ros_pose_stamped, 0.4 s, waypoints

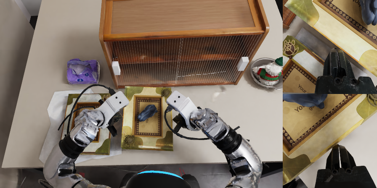R 302 -33 69, 27 47 -84, 87 -49 1, 0. L 292 156 86, 41 -38 -83, -75 -66 -7, 0. Camera 2 5 860, 44 10 -89, 11 -99 -6
right_pose: {position: {x: 0.3022, y: -0.0326, z: 0.0686}, orientation: {x: -0.827, y: -0.486, z: -0.248, w: 0.139}}
right_gripper: {position: 0.0000}
left_pose: {position: {x: 0.2917, y: 0.1560, z: 0.0863}, orientation: {x: 0.867, y: -0.403, z: 0.278, w: 0.091}}
left_gripper: {position: 0.0000}

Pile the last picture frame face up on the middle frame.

right_pose: {position: {x: 0.2854, y: 0.0518, z: 0.0917}, orientation: {x: -0.781, y: -0.520, z: -0.280, w: 0.203}}
left_pose: {position: {x: 0.2759, y: 0.1771, z: 0.0916}, orientation: {x: 0.865, y: -0.387, z: 0.291, w: 0.130}}
